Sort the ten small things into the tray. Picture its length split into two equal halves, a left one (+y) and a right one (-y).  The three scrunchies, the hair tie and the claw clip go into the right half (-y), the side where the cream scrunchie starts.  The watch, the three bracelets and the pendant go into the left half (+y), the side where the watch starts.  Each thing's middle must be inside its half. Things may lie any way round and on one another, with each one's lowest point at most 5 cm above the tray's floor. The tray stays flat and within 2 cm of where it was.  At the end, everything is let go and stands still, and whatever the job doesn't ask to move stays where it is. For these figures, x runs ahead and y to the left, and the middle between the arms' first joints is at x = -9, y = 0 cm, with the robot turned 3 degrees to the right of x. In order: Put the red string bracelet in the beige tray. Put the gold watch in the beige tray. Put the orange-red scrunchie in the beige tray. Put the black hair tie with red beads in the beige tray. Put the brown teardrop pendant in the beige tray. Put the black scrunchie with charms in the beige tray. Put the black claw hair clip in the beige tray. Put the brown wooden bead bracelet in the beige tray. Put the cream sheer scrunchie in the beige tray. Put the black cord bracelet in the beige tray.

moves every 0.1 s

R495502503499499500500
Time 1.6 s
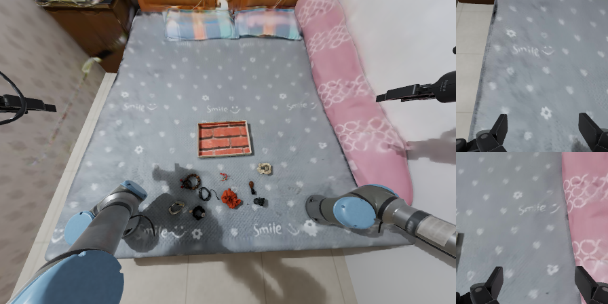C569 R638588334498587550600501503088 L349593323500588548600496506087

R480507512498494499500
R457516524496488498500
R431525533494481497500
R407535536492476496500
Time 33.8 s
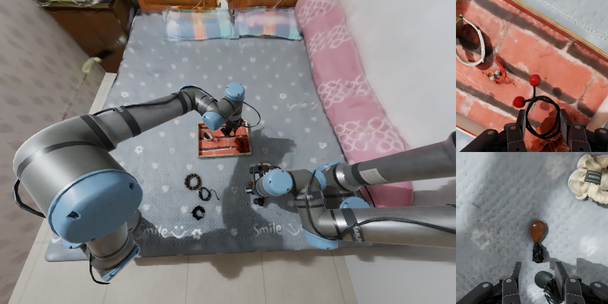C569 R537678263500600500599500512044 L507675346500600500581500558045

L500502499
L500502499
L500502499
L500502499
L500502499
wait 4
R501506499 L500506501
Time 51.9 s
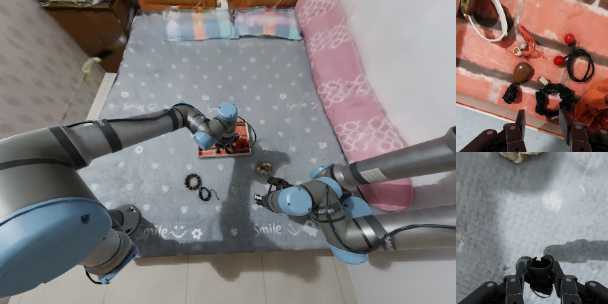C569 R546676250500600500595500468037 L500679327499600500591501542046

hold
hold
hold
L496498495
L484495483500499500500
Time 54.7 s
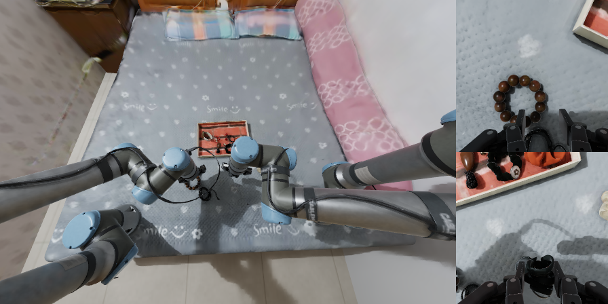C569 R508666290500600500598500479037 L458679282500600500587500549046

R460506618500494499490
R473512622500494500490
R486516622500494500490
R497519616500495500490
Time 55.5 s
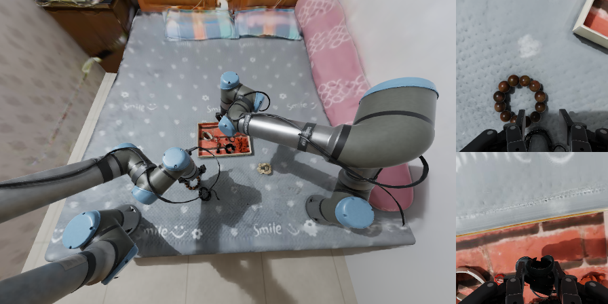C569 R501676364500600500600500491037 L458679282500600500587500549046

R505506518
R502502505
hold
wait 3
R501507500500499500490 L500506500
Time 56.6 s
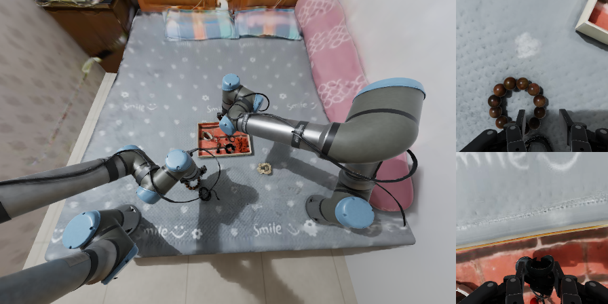C569 R503682367500600500600500492037 L459684282500600500587500549045

R500509500 L499517499
R500505500 L500517499
R500505499 L499517499
R500505499 L499513499
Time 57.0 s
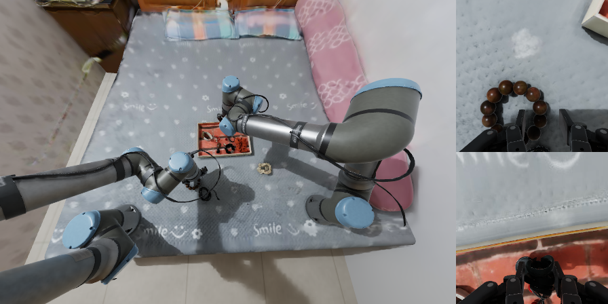C569 R503683367500600500600500492037 L459690282500600500587500549045

R501505499 L499509499
R500505500 L500504499
R500505499 L499503499
R500506500 L499501498500500500460
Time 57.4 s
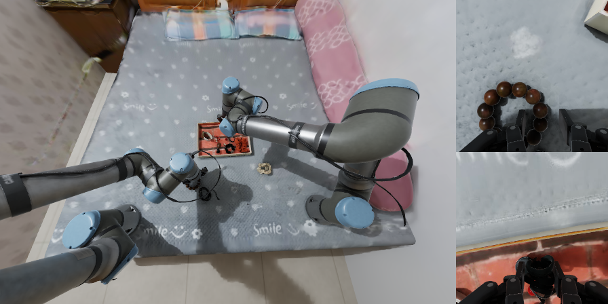C569 R503685367500600500600500492037 L459691282500600500587500549045

R500505500 L499500498500500500460
R500505500 L500500499500500500460
R500505499 L500500499500500500469
R500505499 L500495499500500500481
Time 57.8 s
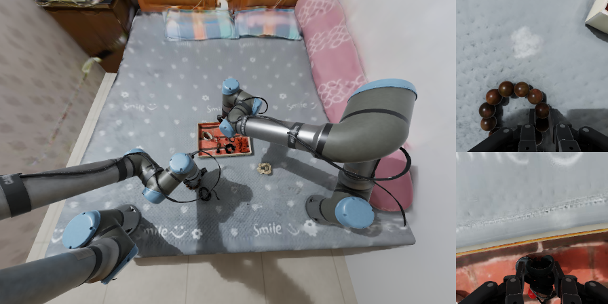C569 R503687367500600500600500492037 L458691282500600500587500549019

R501506499 L500490499500500500481
R500504500499500500514 L500486499500500500481
R500502499499500500514 L500486499
R500500500500500500514 L500490500
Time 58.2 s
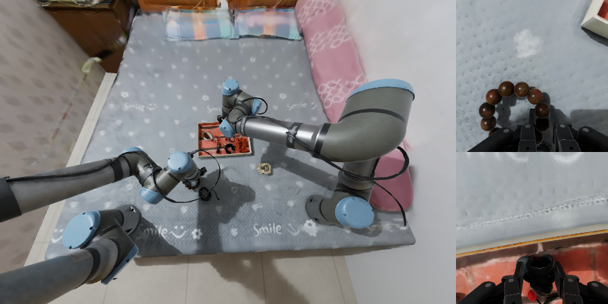C569 R503688367500600500600500492045 L458687282500600500587500549019

R500500500500500500510 L500491500
R500499500 L500491500
L500490500
R500494499 L500489500
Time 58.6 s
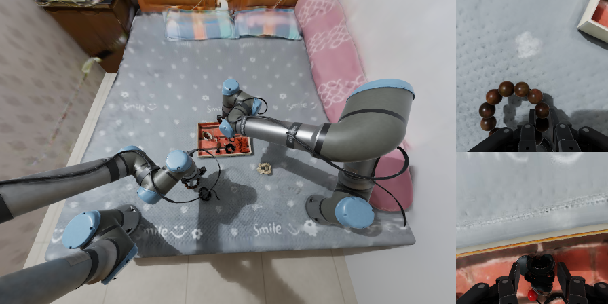C569 R503688367500600500600500492051 L458684282500600500587500549019

R500488499 L500488500
R500483500 L500486500
R499482500 L500486500
R499482500501500500534 L500485499
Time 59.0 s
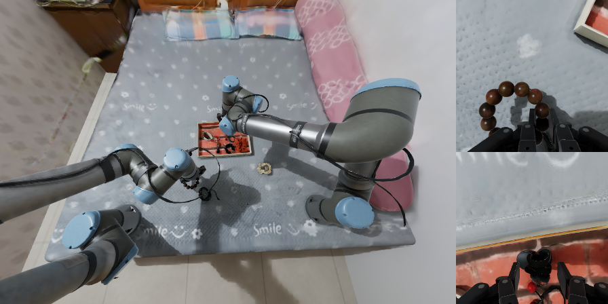C569 R503683366501600499600499492051 L458680282500600500587500549019

R499482500501500500534 L500485500
R499488500500500500533 L500490500
R499494499500500501521 L500496500
R499498499500500501507
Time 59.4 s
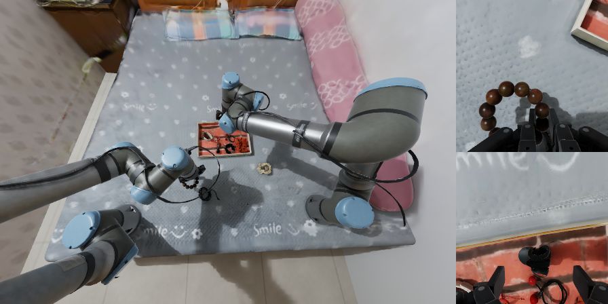C569 R503679366500600500600500492084 L458677282500600500587500549019

hold
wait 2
R501498497500498500500
R504495489500494500500
R508492477500488500500
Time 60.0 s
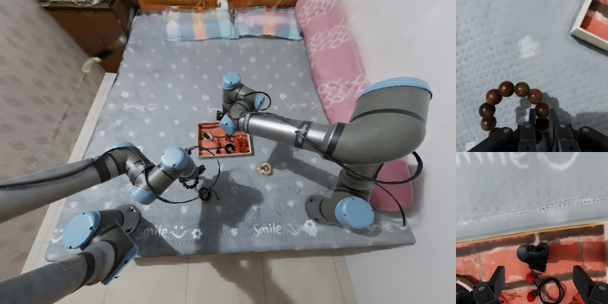C569 R504678364500600500600500496084 L458677282500600500587500549019

R513490463500481500500
R519488453500475500500
R526488445500470500500
R532489439501467500500
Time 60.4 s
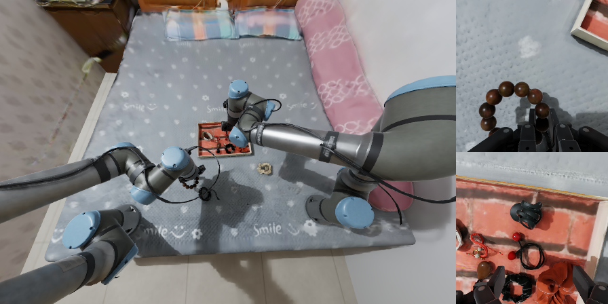C569 R512674347501600500596500528084 L458677282500600500587500549019

R538491435501465500500
R544494433500463500500
R550499434500462500500
R553503436500462500500
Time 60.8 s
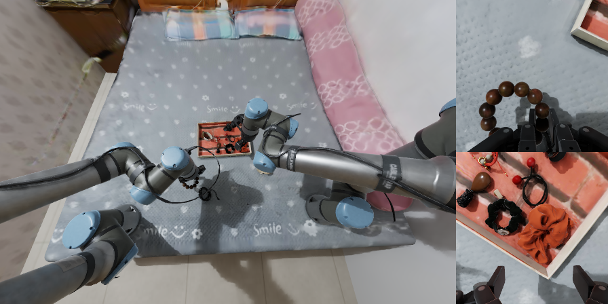C569 R528673323500600500573499568084 L458677282500600500587500549019

R555507441500463500500
R554510447500465500500
R552513454500468500500
R546513461500472500500
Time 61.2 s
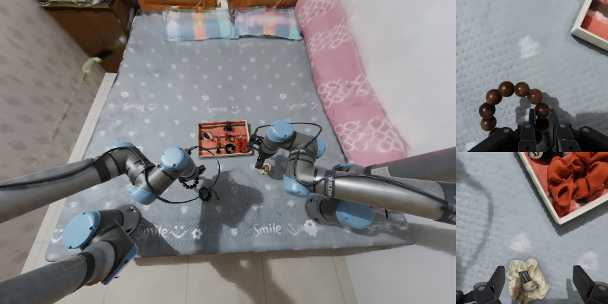C569 R548676304500600500537499593084 L458677282500600500587500549019

R539513469499476500500
R530511477500482500500
R519507486500489500500
R508503494500495500500
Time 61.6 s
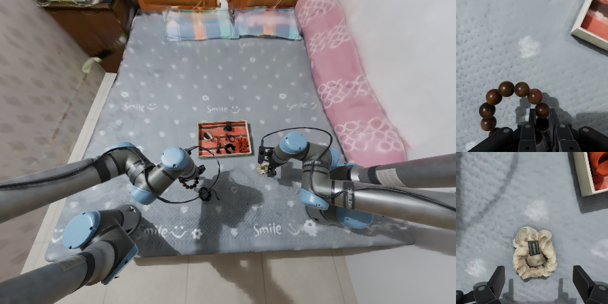C569 R558680297500600500517500598084 L458677282500600500587500549019

R502501499
hold
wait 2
L504499507
L513496525500499500490
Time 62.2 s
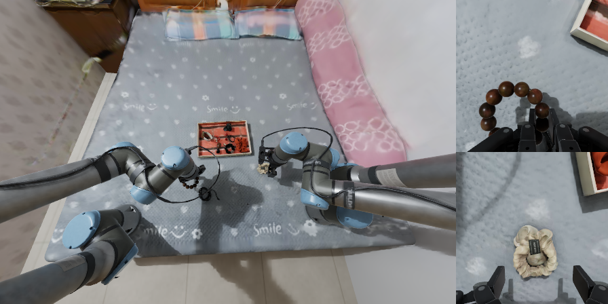C569 R558680297500600500516500599084 L459676283500600500587500549019

L524494551500497500490
L532494574500495500490
L535497588500495500490
L533501593500495500490
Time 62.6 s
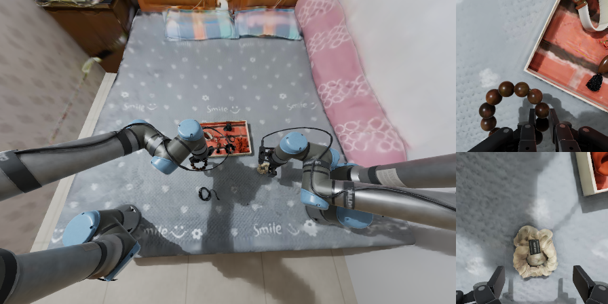C569 R558680297500600500516500599084 L470674310500600500584500554019

L527505588500495500490
L519508572500496500490
L511507547
L504504521
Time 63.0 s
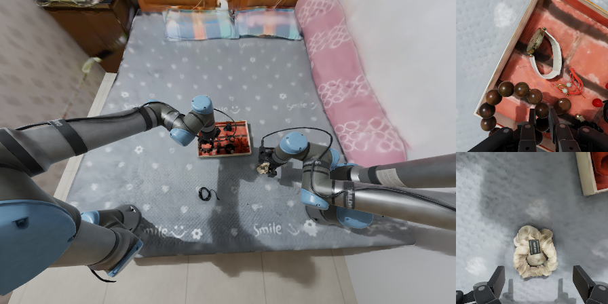C569 R558680297500600500516500599084 L477676333500600500582500557019

L501501506
hold
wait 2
R499506499500504500500 L500507501
R497512498500507500500 L500513501
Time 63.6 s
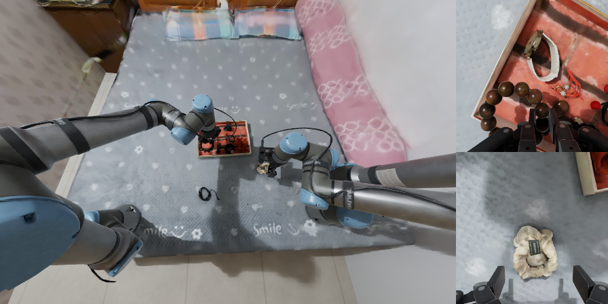C569 R558681297500600500519500598084 L477678334500600500582500557019

R497516498500507500500 L499517501
R497516498500504500500 L499517500
R499516499 L499517500
R499516499 L500518499
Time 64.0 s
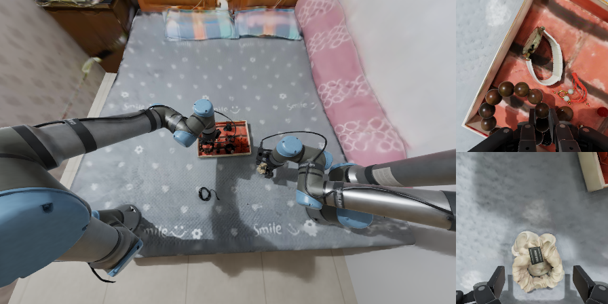C569 R557687296500600500524500597084 L477683334500600500582500557019

R499515499 L500514499
R499514499 L500510499
R500509499 L500507500
R500504500 L500508500
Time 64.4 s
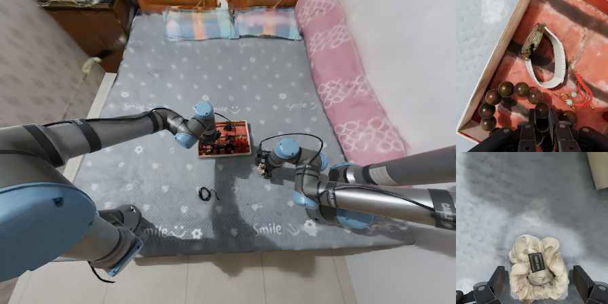C569 R557691296500600500524500597084 L477687334500600500582500557019

R500500500500500500460 L500508500
R499499500500500500460 L500507499
R499499500500500500460 L500507499
R499499500500500500460 L500507499
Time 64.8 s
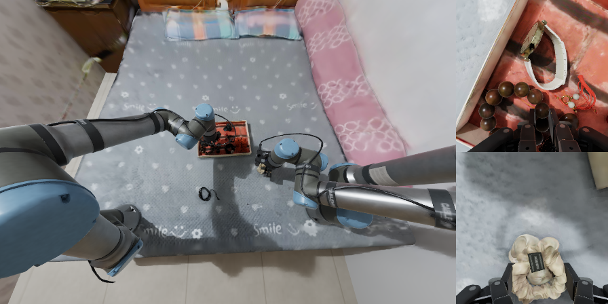C569 R557691296501600500524500597063 L477689334500600500582500557019

R499494500500500500460 L500505499499499500514
R499489500500500500460 L500502499499499500514
R499485500500500501460 L500501499500500500514
R499486500 L500501501500500500509
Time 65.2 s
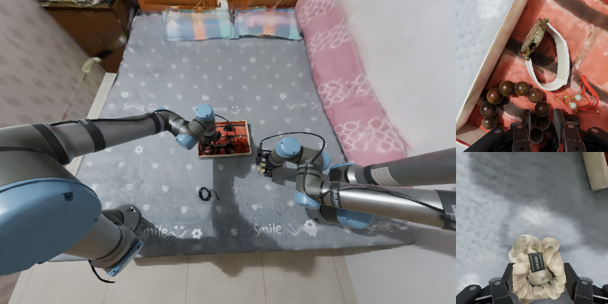C569 R557688296500600500524500597062 L477690334500600500582500558033

R500490500
R500490500 L500496500
R500488500 L500491500
R499485500 L500487500
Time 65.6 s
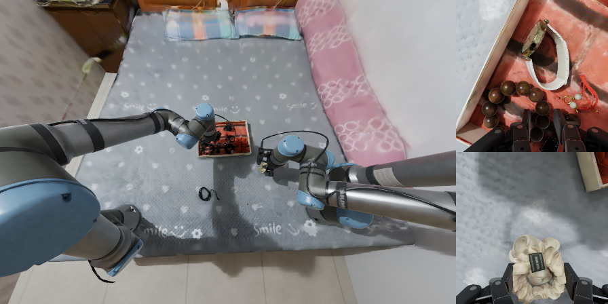C569 R558684296500600500524500597062 L477688334499600499582501558033

R499485500 L501485500
R499486500 L501486500
R499485500 L501486501
R499485500 L501486501501500500511
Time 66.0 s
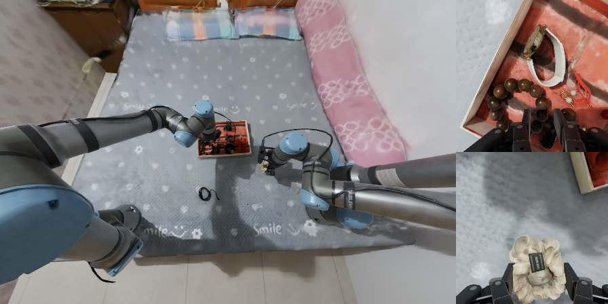C569 R557679296500600500524500597062 L477684334499600499582501558033

R499485500 L501485500501500500511
R499491500 L501490500500500500511
R500496500 L501495500
R500499500
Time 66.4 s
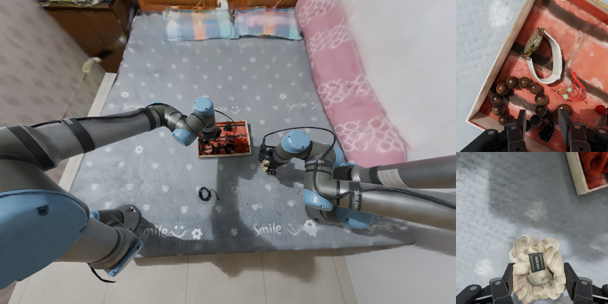C569 R557676296500600500524500597062 L477681334499600500582501558044

hold
hold
L501499489500502499500
L502496461500505500500
L500493421500511500500
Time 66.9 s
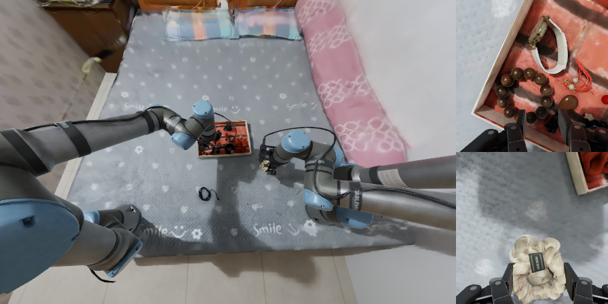C569 R557676296500600500524500597061 L477680325500600499584501554044

L495491388501515500500
L484494371501518499500
L473499369501519499500
L464504381500518500500
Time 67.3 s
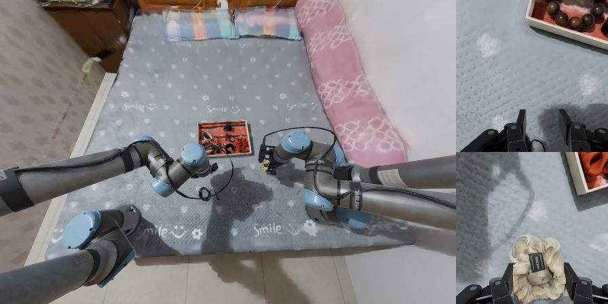C569 R557676296500600500524500597061 L471679280500600500594500535044

L464507405500515500500
L473506440500509500500
L487503474500504500500
L497500494
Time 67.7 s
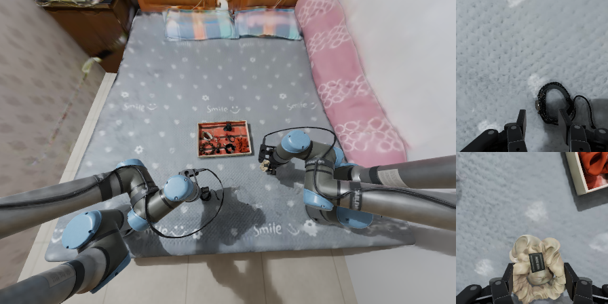C569 R557676296500600500524500597061 L462681260500600500597500524044

hold
hold
hold
R496498504
R485494515500501500490
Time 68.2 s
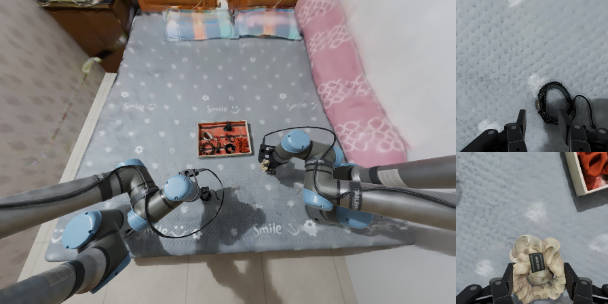C569 R556675297500600500524500597061 L462681260500600500597500524044

R470490531500502500490
R456487548500503499490
R449489564500503499490
R447493577500503499490
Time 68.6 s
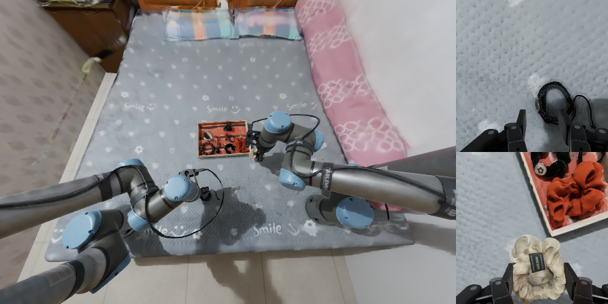C569 R540671315500600500528500596061 L462681260500600500597500524044

R451499587500504500490
R457506591500504500490
R467512589500503500490
R477515579500502500490
